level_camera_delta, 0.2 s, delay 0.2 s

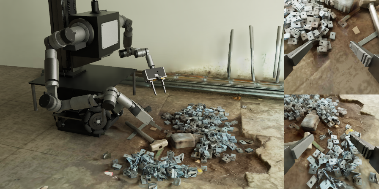R 68 684 1432, 67 68 30, 39 2 -92, 71. L 124 728 2035, 30 82 -49, -84 -2 -55, 75. Camera 910, 0 34 94, 100 0 0

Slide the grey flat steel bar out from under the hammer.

R538559565498541520490 L462529442503545502488
